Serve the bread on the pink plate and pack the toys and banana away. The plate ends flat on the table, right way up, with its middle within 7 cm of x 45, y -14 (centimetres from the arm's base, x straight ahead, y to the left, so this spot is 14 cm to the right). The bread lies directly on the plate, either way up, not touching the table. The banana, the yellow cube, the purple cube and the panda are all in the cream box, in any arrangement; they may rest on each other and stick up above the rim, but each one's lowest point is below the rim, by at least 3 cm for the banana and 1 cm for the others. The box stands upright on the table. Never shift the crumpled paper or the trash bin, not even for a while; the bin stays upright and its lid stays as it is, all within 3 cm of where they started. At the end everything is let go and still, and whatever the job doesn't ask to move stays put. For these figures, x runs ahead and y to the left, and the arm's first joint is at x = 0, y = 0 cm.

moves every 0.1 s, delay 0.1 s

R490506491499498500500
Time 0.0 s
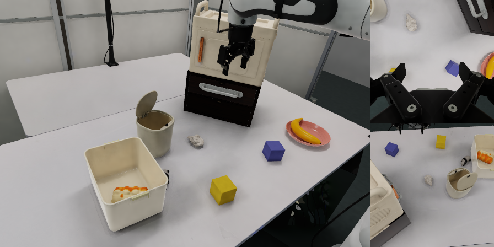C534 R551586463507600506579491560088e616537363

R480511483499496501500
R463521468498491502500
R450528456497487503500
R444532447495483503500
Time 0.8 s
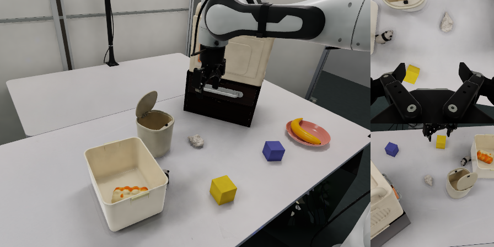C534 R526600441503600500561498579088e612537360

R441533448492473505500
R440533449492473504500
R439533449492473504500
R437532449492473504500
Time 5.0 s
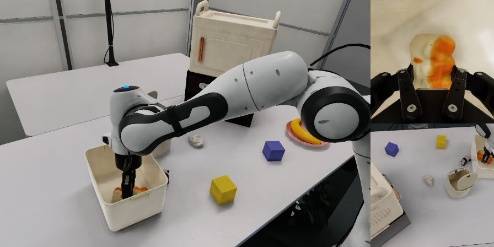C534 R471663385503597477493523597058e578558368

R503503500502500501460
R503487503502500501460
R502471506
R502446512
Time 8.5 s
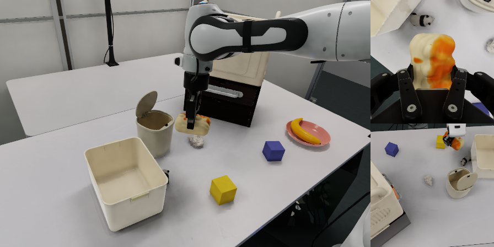C534 R519616424500598480523520595058e611537361

R587505531500520505490
R586506531500520505490
R584507530500520505490
R583508531501521505490
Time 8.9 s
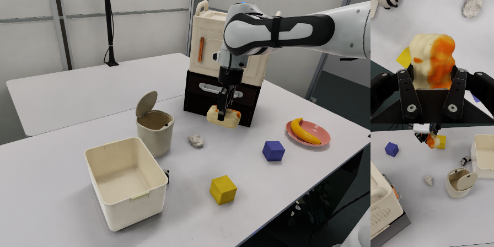C534 R546615437496598480542520588058e621534357

R582510531501521505490
R582511531501521504490
R582513531501521504490
R582514532502521503490
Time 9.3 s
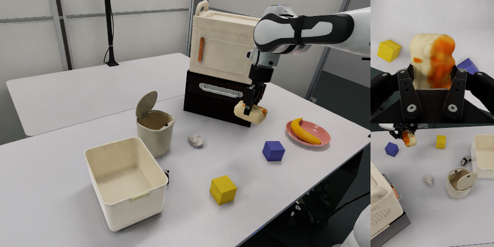C534 R572617450491598481561521577058e627533355

R582516533502520503490
R582517534502520502490
R581519535502519502490
R581521537502519501490
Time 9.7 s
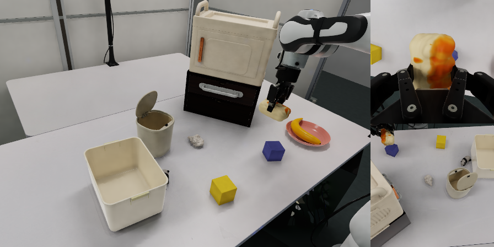C534 R598619461486598484576521561058e631533356

R580522539502518501490
R580522541501518501490
R579521544501517501490
R579521546501517502490
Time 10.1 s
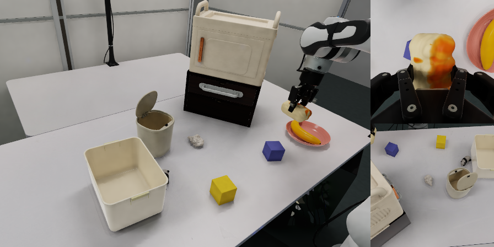C534 R624624471484598487587520545058e633535362

R578524548501516502490
R578528549502515502490
R573535546502514502490
R568541544501512502490
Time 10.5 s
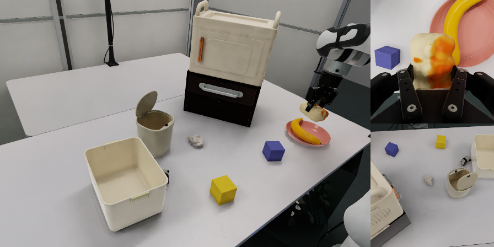C534 R648630482482598490593520530058e633539374

R555549537501510501490
R544554532502508501490
R527555523502506501490
R516553516502505501490
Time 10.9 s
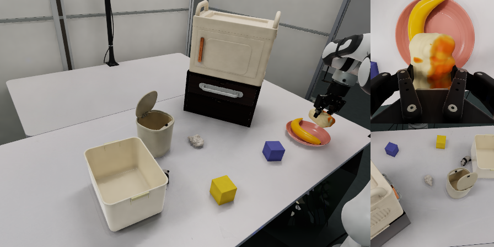C534 R663642490481598491596520520058e635546387

R509545510503503501490
R506537507503502501490
R505528505504501502490
R504522503504502502490
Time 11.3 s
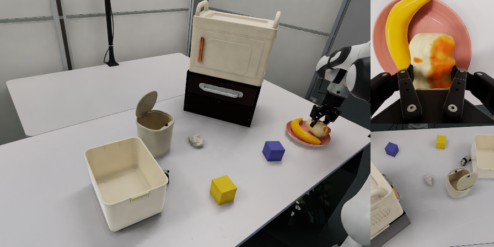C534 R666657493482598490596520518058e634552395

R504514501504502502490
R504508500504502502490
R503504499504502503490
R503503499504502503490
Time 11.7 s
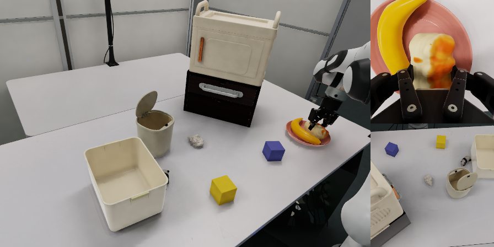C534 R667661494482598490597519518058e634553397

R503503498504501503490
R503503497503501502490
R501501496502501502518
R498499497501501501518
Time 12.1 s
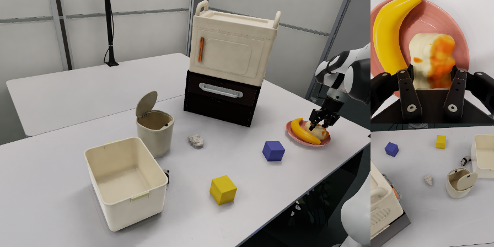C534 R668662494481598493596520517058e635553397

R497497497500500501518
R498497498500500500512
R499498499
hold
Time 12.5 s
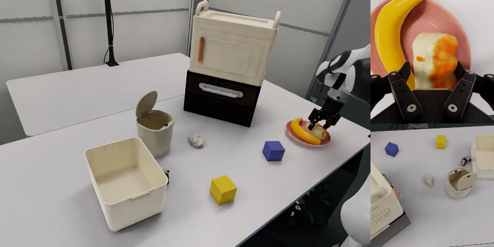C534 R667662494479598494596521517075e635553396

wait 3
R504485501
R507470502
R502454499
R497444494498501500500
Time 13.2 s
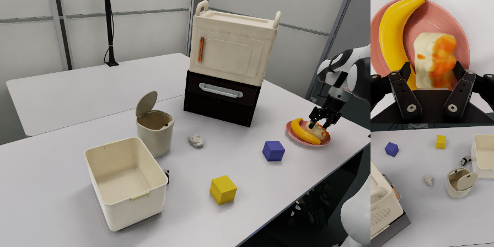C534 R667659494479598495596521518075e635551394

R474448480497504500500
R453457469496505500500
R433473457495506500500
R421486448495507500500
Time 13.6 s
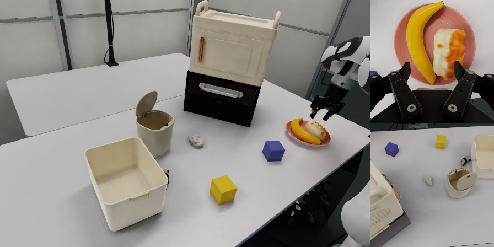C534 R663645492479598496596522516075e635546387

R418496444495508500500
R418502444496508501500
R420505444497509501500
R422506446497510501500
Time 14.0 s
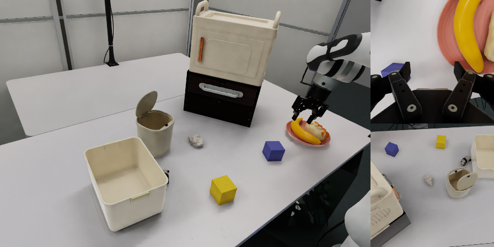C534 R633643478477597492597524508075e632538371

R423505447496510500495
R424505448495510500495
R424504450494511500493
R424505452494511500500
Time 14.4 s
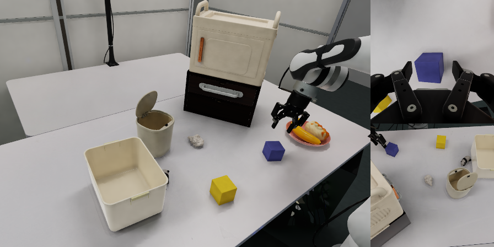C534 R607645463474596490597526499070e632534360

R423504455494511500500
R421504456493511501500
R420504458492512501500
R420504459491512501500
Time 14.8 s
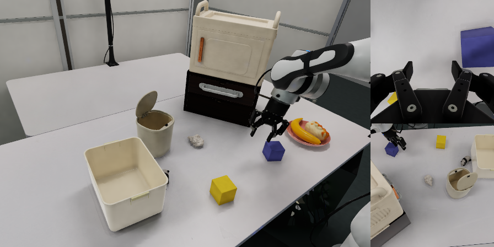C534 R586646450474595486596525491068e631533354

R419504460491512500500
R419504462491511500500
R417505464490510499495
R416506466490510498495
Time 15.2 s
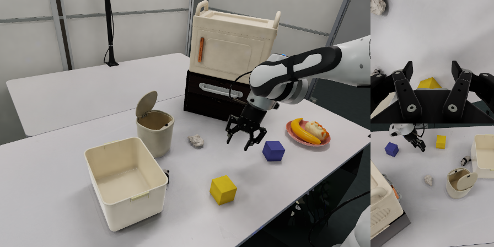C534 R557647435471594481595525479068e627533353

R414507469489510498495
R410507472489509497500
R408508473489509497500
R406509474490508497500
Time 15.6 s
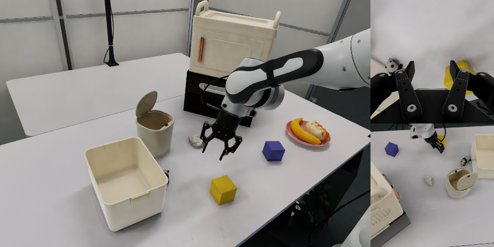C534 R533648421471592475593521470062e621534355

R411511476491507497500
R416513478491506497500
R432515484492505497500
R445516490494505498500
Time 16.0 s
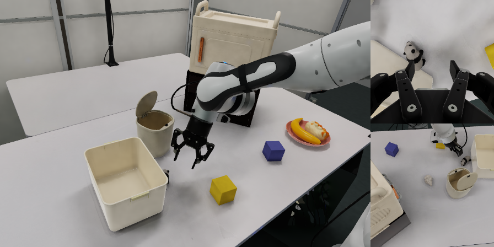C534 R510650411472591471592517465062e610537361

R464513499495504499500
R477509503496504499500
R486504506497503499500
R489501506497503499500
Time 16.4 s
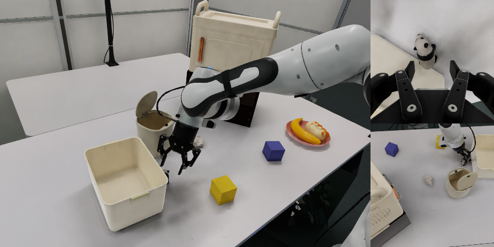C534 R501653408473591469592515463062e604540364

R490501505497502500500
R491501504497502499500
R492503503497502499500
R495503502
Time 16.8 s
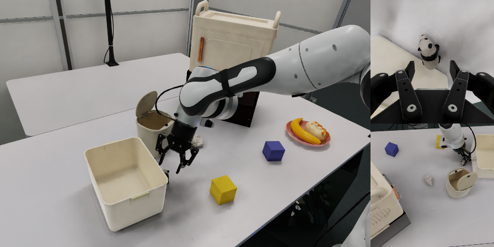C534 R499653409472591469591515461062e603541365

R498501500
hold
R501498499
R501498498
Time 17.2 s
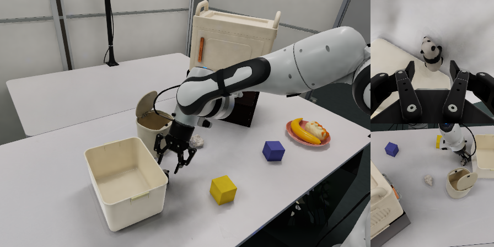C534 R498654410472590467591513460062e602542366

R501498498
R502499499
R502499499
R502499500
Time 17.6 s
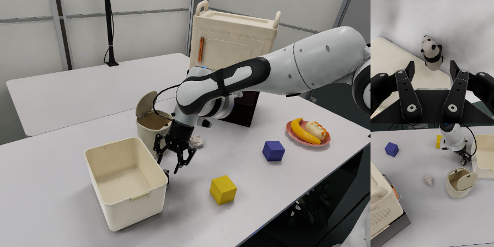C534 R498654410473590467591513460062e601542366

R502499499
R502499499
R499510495
R495522492
R493530489
R491536490
R491534492
R491529495
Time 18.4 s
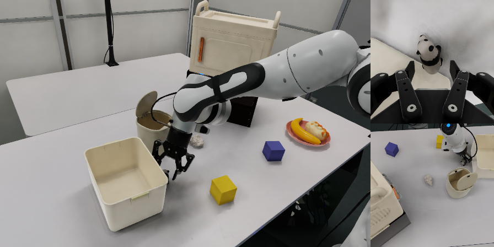C534 R497659406474590466591511460062e599543367

R494519498502500502460
R495512500502499502460
R497507501502499502460
R497505502502499502460
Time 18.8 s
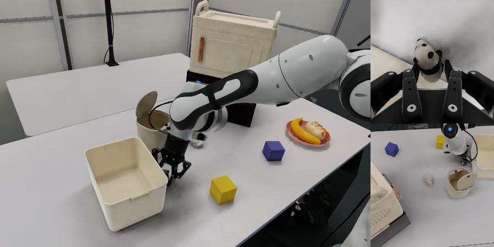C534 R495664405474590466591511459045e597545368

R497505502502499502463
R497505502502499502463
R502492506502499502463
R507479510
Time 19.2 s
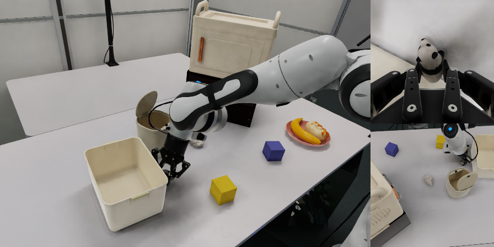C534 R495664405473590466591512460037e597545368

R511470513
R513462514
R513468509
R511477505
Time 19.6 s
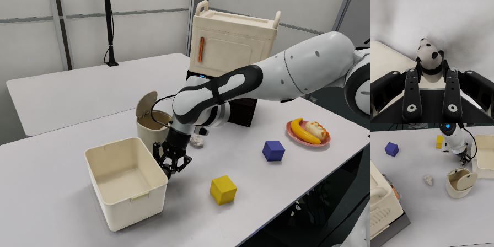C534 R496659409471590468590515459037e599543368

R509487502
R508493500
R508495500
R507495501
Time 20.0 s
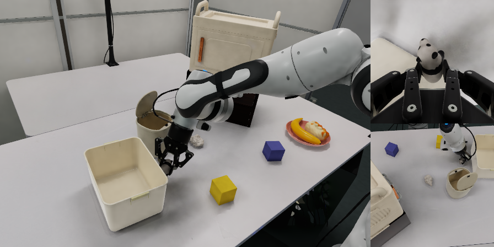C534 R497655409471590467590515460037e601542367

R504495502
R502496501
R500497501
hold
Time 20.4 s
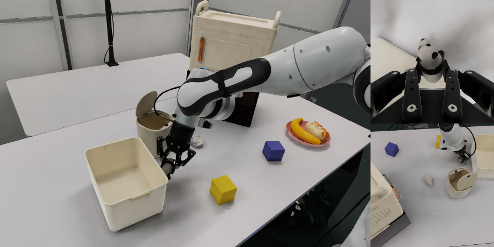C534 R498654409472590467591514461037e602542366

hold
hold
hold
hold
hold
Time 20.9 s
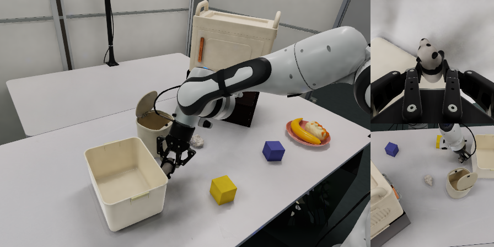C534 R498654409472590467591514461037e602542366

hold
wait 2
R500486501
R502470502
R505443503500502500490
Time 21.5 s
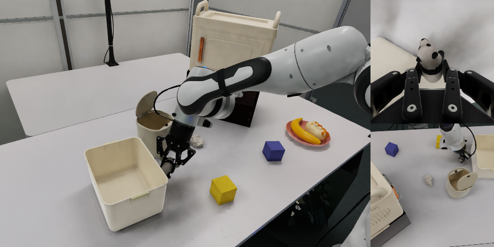C534 R498653409473590467591513461037e602542366

R509421504500503500490
R504413500501509501490
R498414496501513501490
R477438482501518500490
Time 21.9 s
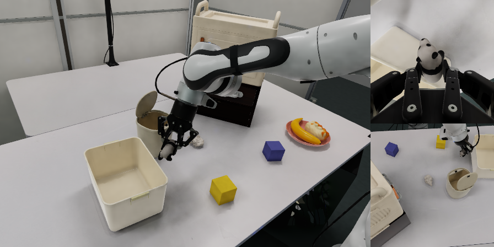C534 R498632411471590468589513456037e608538362

R457461471501521500490
R435486460500525499490
R421502456501528500490
R419524459501529500490
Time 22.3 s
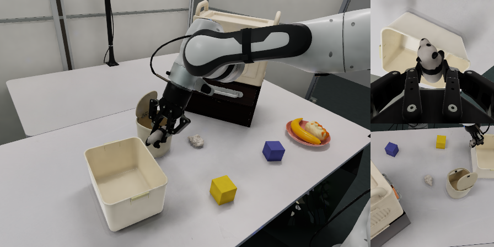C534 R487617403466591476577513437037e610537356

R422541464501529501490
R440561477500525501490
R456573488500521502490
R474575498500514502490
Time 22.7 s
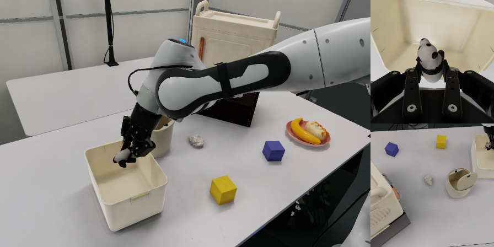C534 R467628391462592488557513419037e600540357

R487573502500508502490
R494564503500504502490
R497555501501502502490
R497544499501501503490
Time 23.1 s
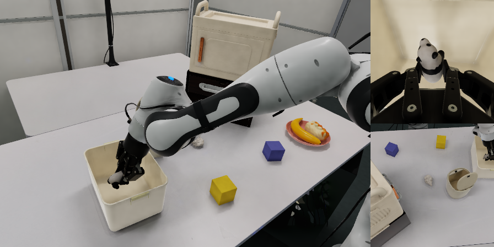C534 R463650392462592491549512414037e591546361

R497537497501500503490
R498527496501499503490
R498521495500499504490
R498513495500499504490
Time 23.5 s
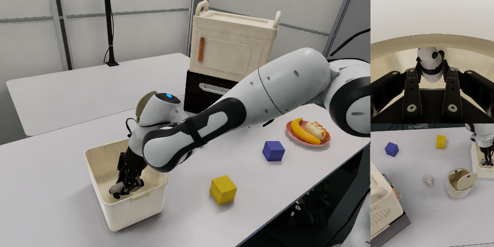C534 R463661392462592491548512413037e586549363

R498507496500499504490
R499503497501499503490
R500502497501499503490
R500502497501499503490
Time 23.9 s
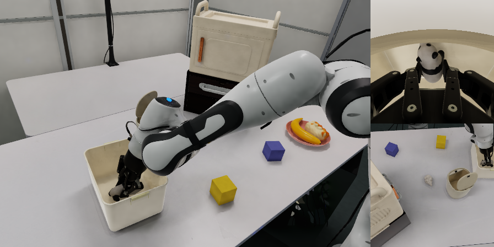C534 R463663392462592491548512413037e585550364

R500502497501499503490
R500502496500499502517
R501502497500499501517
R502502497500499501517
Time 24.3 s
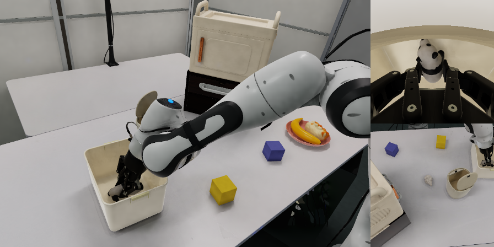C534 R462663392460591491548513413040e585550363

R502502498500500500512
hold
hold
R500497501
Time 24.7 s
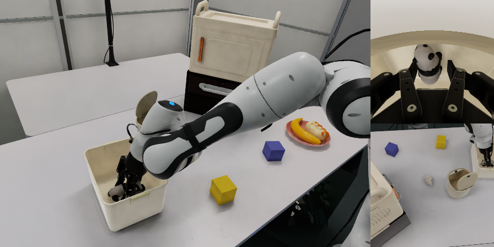C534 R463664391459591491549513414054e585550363

R500497501
R500497501
R500497501
R500498501
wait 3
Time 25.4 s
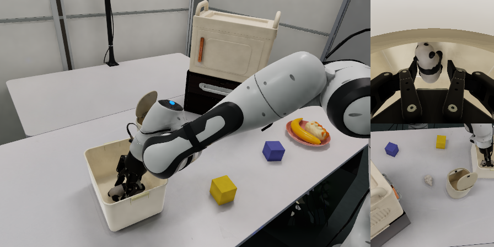C534 R463664391459591491549514414054e586550363

hold
R500484500
R500468500
R501442499501499499500
R503421498501497499500
R520416499506489497500
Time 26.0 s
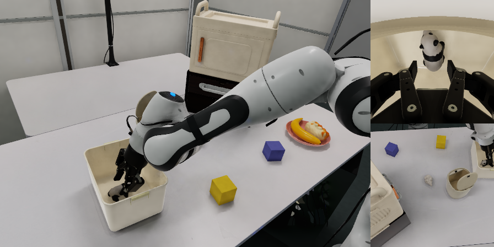C534 R462654391458590491548514414054e589547361

R536420501510482495500
R560438503515473492509
R577454504518467491509
R589476506518462489514
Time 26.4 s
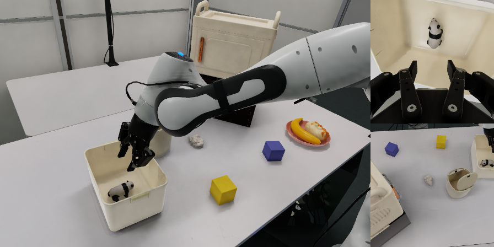C534 R470630391463593493563520425058e602539355

R595492506518460488506
R594507507517458488510
R592517507515457488505
R589527507513456488510
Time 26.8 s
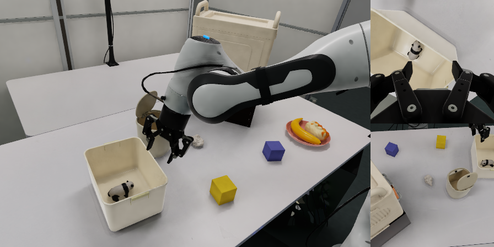C534 R492624393473596496586522454069e616534349

R588532508512455487506
R588538509509455487510
R589542510508455487505
R584543510505460489508
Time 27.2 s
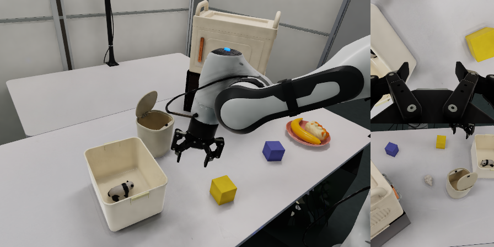C534 R519634395488599498599512502081e628532344

R579542509504465490500
R561536507503473493500
R544531506503480496500
R525520505503486498500
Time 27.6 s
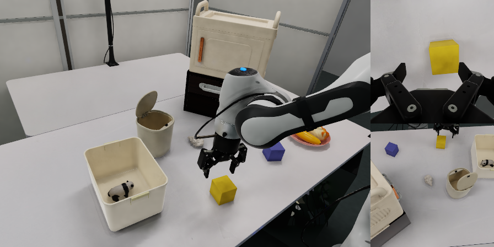C534 R541647397499600497595502533087e635532342

R513511505503491499500
R505504505503494500500
R502501506503495500500
R502501507503496501500
